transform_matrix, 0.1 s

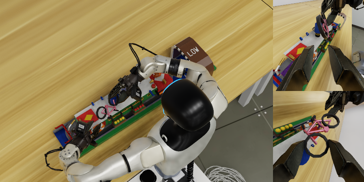R 282 58 197, 2 86 -52, 30 49 82, 46. L 246 170 190, 37 -86 -34, -88 -44 16, 26. Camera -308 417 1554, 37 -29 -88, -62 -79 0
right matrix: -0.954 0.298 0.020 0.282 0.170 0.487 0.856 0.058 0.245 0.821 -0.516 0.197; gripper: 0.046
left matrix: 0.288 -0.884 0.368 0.246 -0.245 -0.440 -0.864 0.170 0.926 0.159 -0.343 0.190; gripper: 0.026

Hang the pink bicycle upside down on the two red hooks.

right matrix: -0.961 0.275 0.032 0.291 0.166 0.480 0.861 0.060 0.221 0.833 -0.507 0.203; gripper: 0.035
left matrix: 0.345 -0.875 0.340 0.250 -0.201 -0.422 -0.884 0.171 0.917 0.236 -0.321 0.197
